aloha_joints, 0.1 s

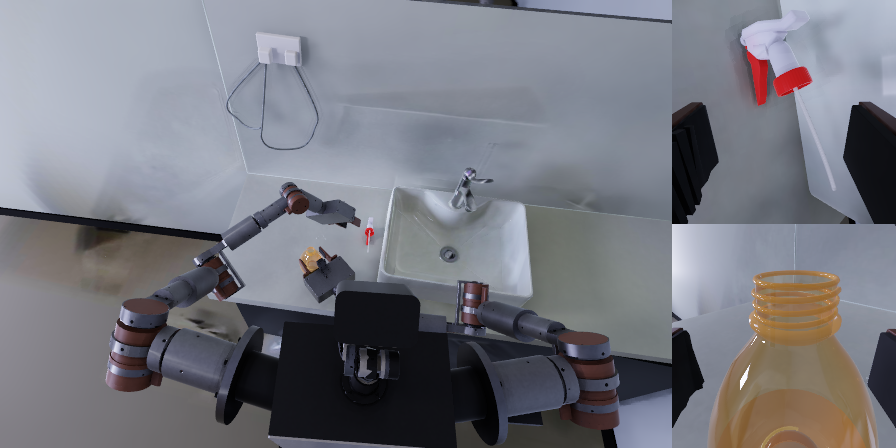R joints -58 99 12 -68 -60 45 96, 434 149 97, 76 64 -9, 64 -77 -1, 72. L joints -127 -86 131 -79 -48 64 -39, 561 27 126, 13 -68 -73, -25 -73 64, 53. Camera -179 47 1272, 54 2 -84, 7 -100 2
[-2.220, -1.506, 2.294, -1.373, -0.831, 1.119, -0.683, 0.74, -1.005, 1.721, 0.218, -1.182, -1.049, 0.780, 1.668, 1.00]

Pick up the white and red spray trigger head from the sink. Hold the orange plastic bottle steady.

[-2.236, -1.574, 2.213, -1.253, -0.872, 1.139, -0.736, 0.74, -0.962, 1.654, 0.195, -1.220, -1.026, 0.673, 1.703, 1.00]
